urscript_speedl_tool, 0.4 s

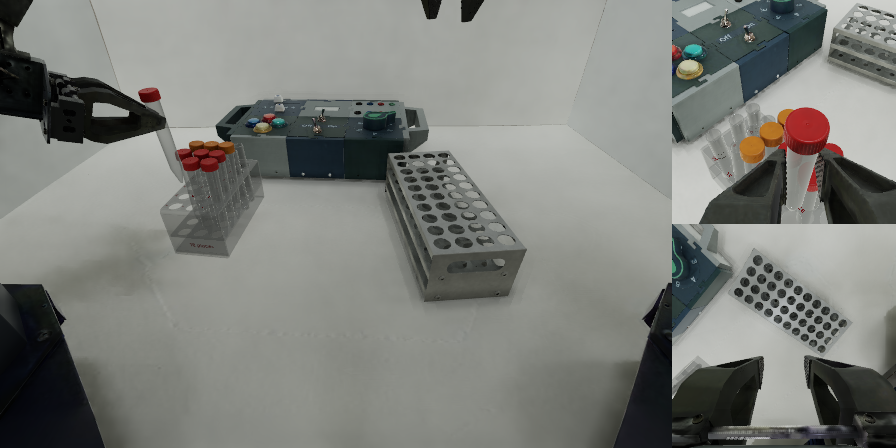R 109 32 395, 0 100 -1, 63 -1 -78, 34. L -216 135 389, 73 41 55, 61 -1 -80, 15. Camera 313, -1 60 80, 100 2 0

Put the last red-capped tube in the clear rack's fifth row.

speedl(in_tool([0.001, 0.000, 0.001, 0.00, 0.00, 0.00]), a=5) # right
rq_move(127) # right
speedl(in_tool([-0.035, -0.001, 0.011, -0.01, -0.03, -0.01]), a=5) # left
rq_move(255) # left
